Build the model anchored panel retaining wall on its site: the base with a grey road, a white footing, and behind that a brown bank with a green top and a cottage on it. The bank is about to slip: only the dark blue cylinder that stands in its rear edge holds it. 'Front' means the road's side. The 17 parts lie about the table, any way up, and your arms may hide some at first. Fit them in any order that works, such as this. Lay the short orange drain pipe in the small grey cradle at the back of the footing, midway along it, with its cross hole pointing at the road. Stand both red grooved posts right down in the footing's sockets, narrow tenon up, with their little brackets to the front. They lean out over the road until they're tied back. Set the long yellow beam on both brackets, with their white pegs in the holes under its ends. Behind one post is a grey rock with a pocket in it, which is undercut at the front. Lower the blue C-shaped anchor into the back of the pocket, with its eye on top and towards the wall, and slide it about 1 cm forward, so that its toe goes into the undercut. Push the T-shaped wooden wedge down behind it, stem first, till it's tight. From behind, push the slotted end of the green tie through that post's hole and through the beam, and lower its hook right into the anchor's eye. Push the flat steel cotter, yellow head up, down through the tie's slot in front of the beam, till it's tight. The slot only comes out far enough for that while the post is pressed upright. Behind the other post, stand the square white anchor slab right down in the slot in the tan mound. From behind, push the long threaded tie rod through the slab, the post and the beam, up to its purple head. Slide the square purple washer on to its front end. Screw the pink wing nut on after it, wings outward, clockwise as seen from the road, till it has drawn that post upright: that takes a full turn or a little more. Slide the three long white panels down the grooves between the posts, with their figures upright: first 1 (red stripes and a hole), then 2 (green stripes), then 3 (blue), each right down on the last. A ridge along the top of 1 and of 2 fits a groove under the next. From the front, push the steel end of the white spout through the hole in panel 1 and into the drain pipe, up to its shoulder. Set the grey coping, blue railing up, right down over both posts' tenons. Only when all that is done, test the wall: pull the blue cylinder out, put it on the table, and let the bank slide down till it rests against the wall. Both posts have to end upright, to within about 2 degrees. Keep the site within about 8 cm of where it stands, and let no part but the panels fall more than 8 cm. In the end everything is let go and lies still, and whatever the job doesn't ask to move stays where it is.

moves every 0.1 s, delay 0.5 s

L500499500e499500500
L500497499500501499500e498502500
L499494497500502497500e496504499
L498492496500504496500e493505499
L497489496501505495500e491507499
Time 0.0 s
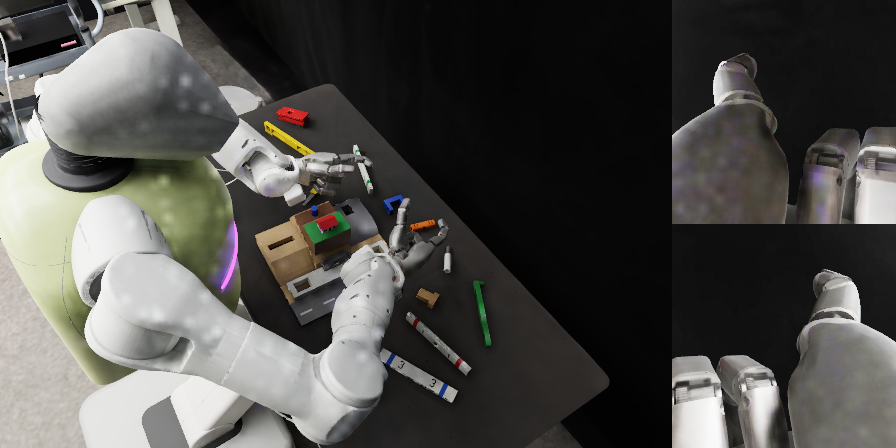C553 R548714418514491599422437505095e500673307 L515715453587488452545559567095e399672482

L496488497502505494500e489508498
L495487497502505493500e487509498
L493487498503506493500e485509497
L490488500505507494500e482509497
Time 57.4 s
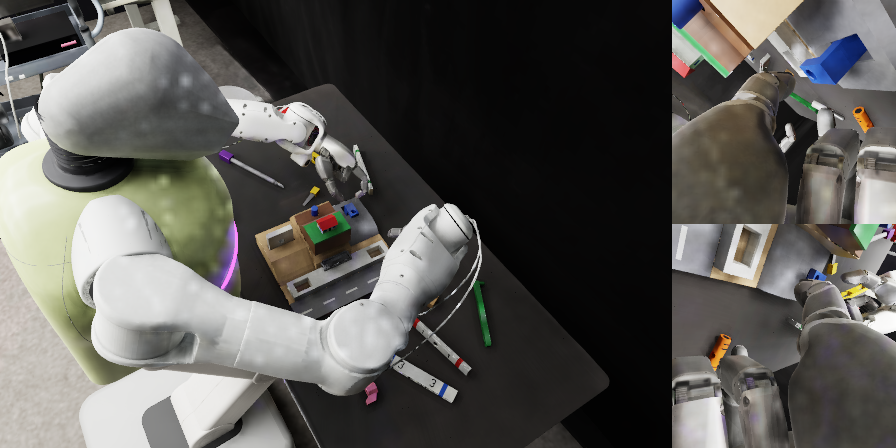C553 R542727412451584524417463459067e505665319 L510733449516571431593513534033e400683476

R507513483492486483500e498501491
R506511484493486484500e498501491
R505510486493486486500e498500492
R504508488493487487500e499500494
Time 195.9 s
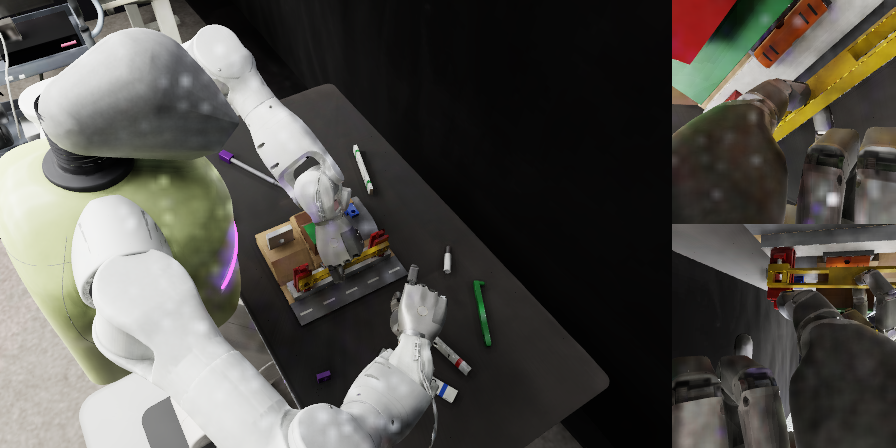C553 R537719376506565575447566447037e492654279 L502736398520596519547508412009e441643461

L500503500
L500503500
hold
hold
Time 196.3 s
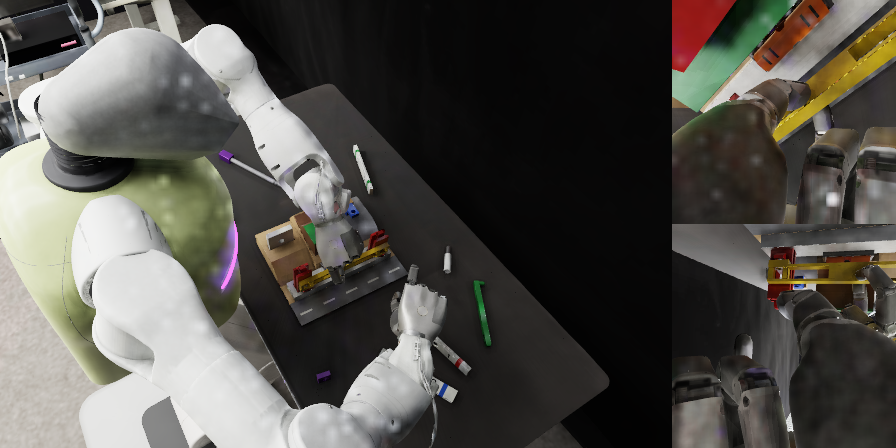C553 R537719376506565575447566447037e492654279 L502737398520596519547508412009e442642460

L500500500
hold
L499499500
L499499500
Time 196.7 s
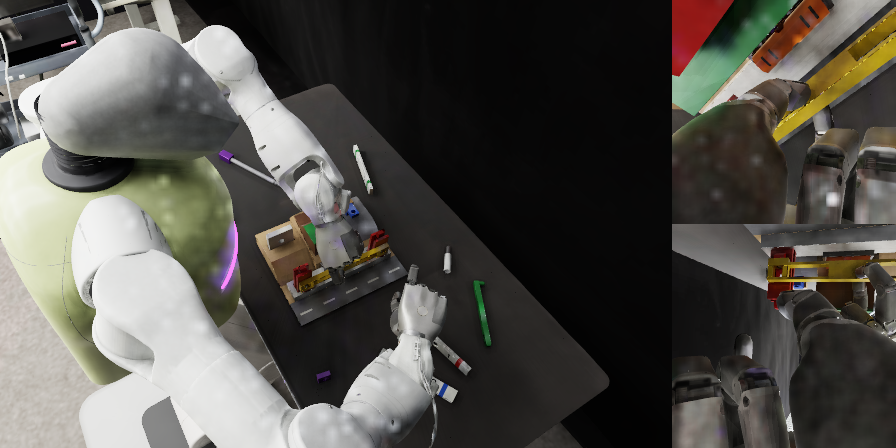C553 R537719376506565575447566447037e492654279 L502738398520596519547508412009e442642460

L500500500
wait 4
L500500500500500500514
L500500500500500500508
L500500500500500500505
hold
hold
hold
L501499501500500500510
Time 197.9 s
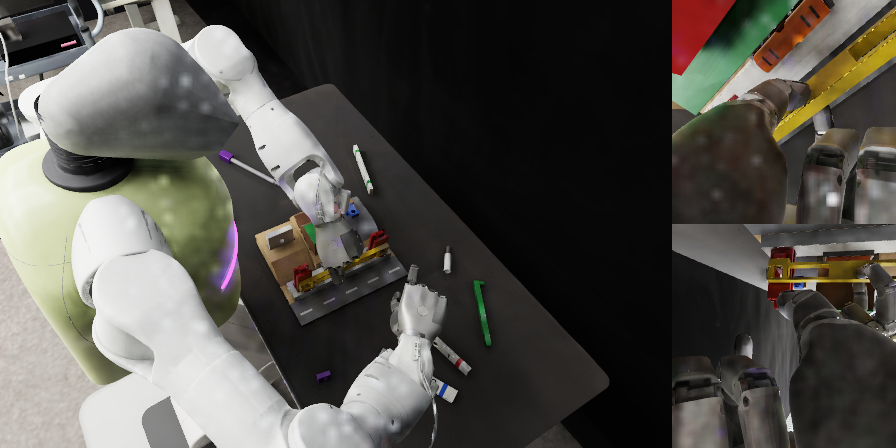C553 R537719376506565575447566447037e492654279 L502738398520596519547508412012e442642460

L502498502500500500510
L501489500500500500505
L500481498
L500479498
L500480498
L500489499
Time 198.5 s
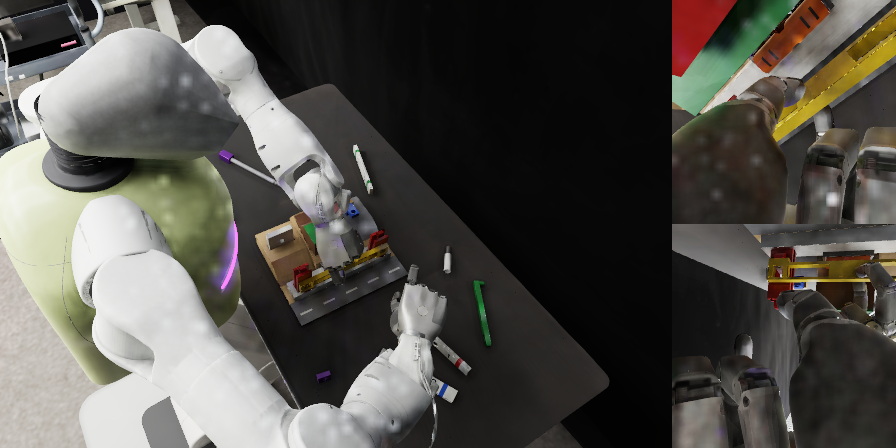C553 R537719376506565575447566447037e492654279 L503738398520596519547508412019e442642460

L500497501
hold
hold
hold
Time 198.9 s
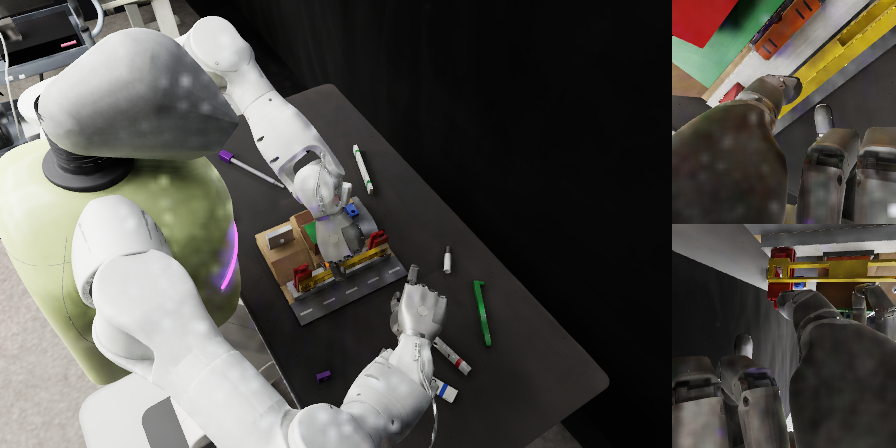C553 R537719376506565575447566447037e492654279 L503730397520596519547508412022e441638461

hold
R504501502499501501500e501501502
R516502506498503501500e504504507
R531504512496507502500e508508513
R545506516494510504500e511512519
R553507518494513506500e512516524
R557508519494517508500e512520528
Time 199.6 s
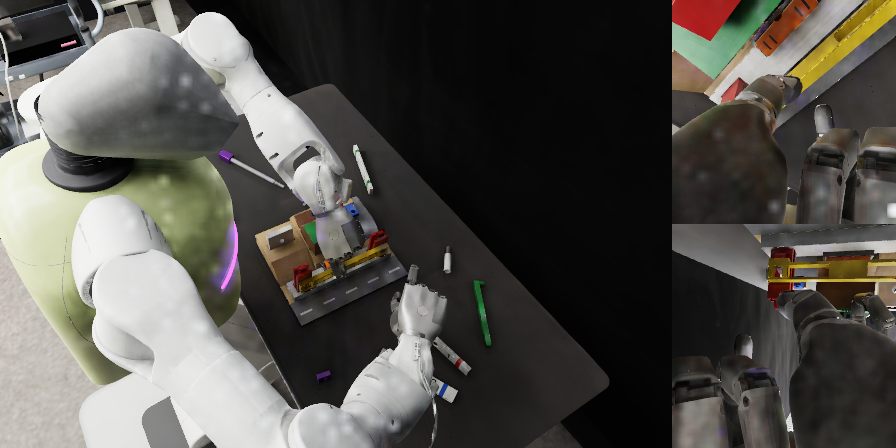C553 R538719376506566575447566447037e492654280 L503728397520596519547508412022e441637461

R557510516494520511500e510522530
R553515511495521514500e508524532
R545521506497522518500e505525533
R533528501497522520500e502525532
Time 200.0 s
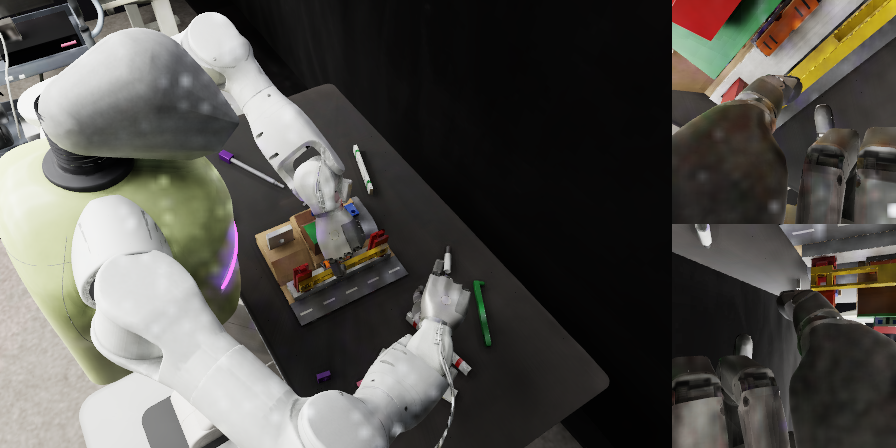C553 R554721381512571569438560450037e495658286 L503728397520596519547508412022e441637461

R521534497497520521500e499524529
R510537495498517521500e497521527
R500535494499514520500e496517522
R495529495499510516500e496513516
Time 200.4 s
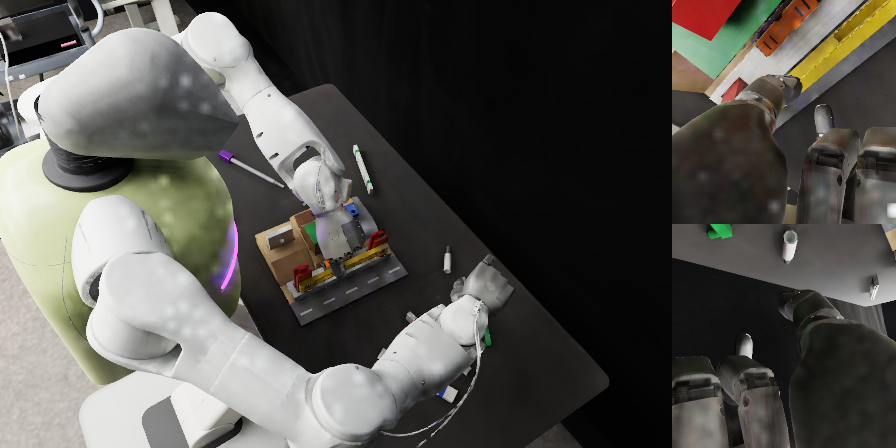C553 R578726386518579558416543468037e499667298 L503728397520596519547508412022e441637461

R495518498499505509500e497508510
R497507500500502503500e499503504
R499502500
hold
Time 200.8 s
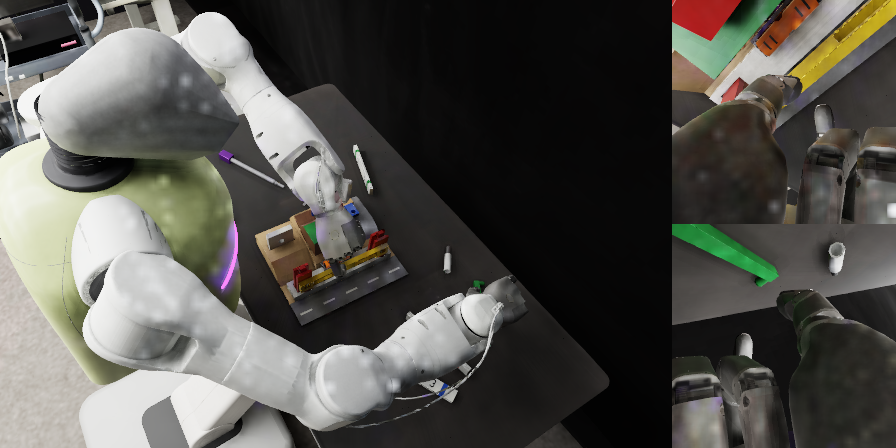C553 R586740384509585551401514493037e499676310 L503728397520596519547508412022e441637461

hold
hold
R500502500500500501491
R500504500500500501491
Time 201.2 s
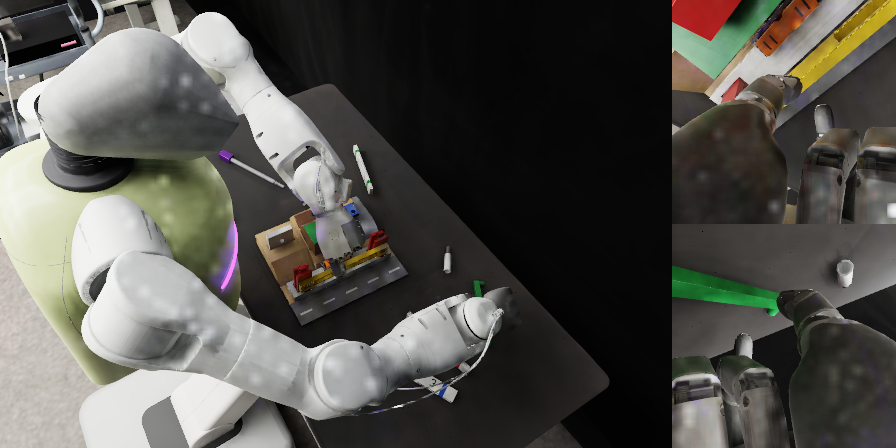C553 R585746383503586550400503500037e498679313 L503728397520596519547508412022e441637461

R499504502
R499504502
R500503502
R500503501
R500504501
